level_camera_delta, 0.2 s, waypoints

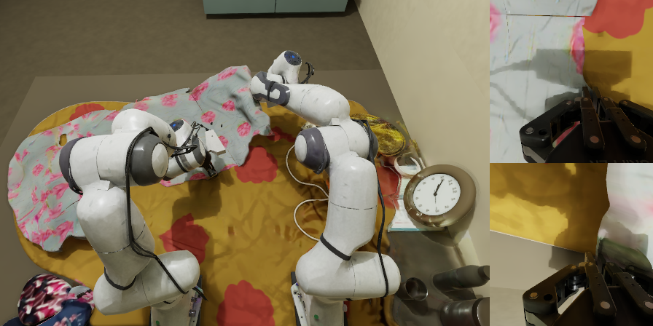R 66 965 914, -30 91 29, -88 -14 -45, 9. L -131 1080 578, 32 95 -3, 44 -17 -88, 9. Camera 1099, 0 86 50, 100 0 0

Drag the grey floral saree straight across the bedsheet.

R514528473494503510491 L477483477501506501491
